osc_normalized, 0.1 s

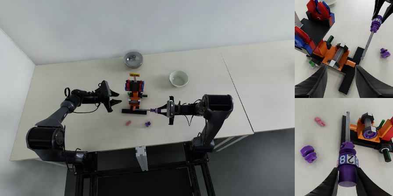R 239 -133 88, 27 82 -51, 95 -14 27, 22. L 296 103 182, 24 -73 -64, -96 -27 -6, 37. Camera -156 -33 998, 47 -3 -88, -9 -100 -1

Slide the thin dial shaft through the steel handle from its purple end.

[0.052, -0.053, -0.018, 0.007, 0.003, 0.000, 1.00, 0.000, 0.000, 0.000, 0.000, 0.000, 0.000, 0.25]
